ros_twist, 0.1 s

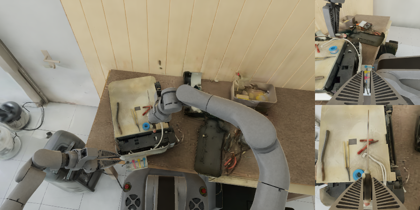R 536 87 236, 17 21 -96, 22 -96 -17, 18. L 337 243 229, 25 -74 -62, -96 -28 -4, 14. Camera 40 49 1277, 50 2 -87, 6 -100 1

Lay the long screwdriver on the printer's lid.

right_twist: {linear: {x: 0.022, y: 0.100, z: 0.003}, angular: {x: 0.00, y: -0.03, z: -0.01}}
right_gripper: {position: 0.005}
left_twist: {linear: {x: 0.000, y: 0.000, z: 0.000}, angular: {x: 0.00, y: 0.00, z: 0.00}}
left_gripper: {position: 0.014}
